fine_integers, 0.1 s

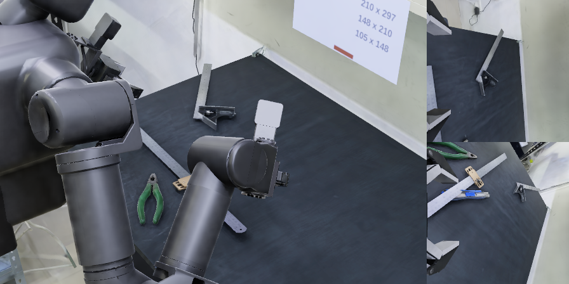R 356 -215 146, 44 57 -69, 69 -71 -14, 90. L 350 223 143, 79 -13 -60, -16 -99 0, 107. Camera -327 -981 1020, 48 63 -61, 80 -60 0
35596,-21487,14648,-23986,-8974,-9253,9047,34982,22344,14312,27432,-2286,13633,10660

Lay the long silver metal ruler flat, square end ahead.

35378,-18501,13841,-24287,-10651,-8797,8454,34982,22344,14312,27432,-2286,13633,10660
